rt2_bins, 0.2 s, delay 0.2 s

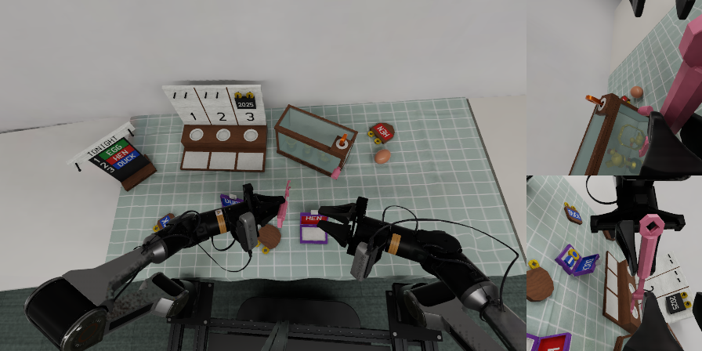R 158 -71 246, 36 91 -20, 56 -4 83, 36. L 200 25 212, 33 -92 -21, -59 -3 -81, 16. Camera 0 0 850, 39 10 -91, 2 -100 -9

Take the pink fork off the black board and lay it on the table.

0 128 128 130 128 128 127 163 129 128 127 128 128 129 255
